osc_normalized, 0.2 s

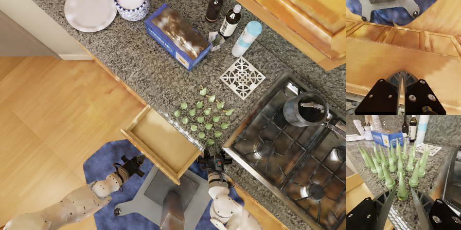R 483 86 39, 72 40 -57, 48 -88 0, 39. L 259 344 -121, 70 -20 -69, 13 98 -16, 0. Camera 397 250 952, 13 7 -99, 51 -86 0

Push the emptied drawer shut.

[-0.090, -0.061, 0.149, -0.001, 0.004, -0.001, 0.10, 0.231, -0.045, -0.001, 0.003, -0.007, 0.007, 1.00]
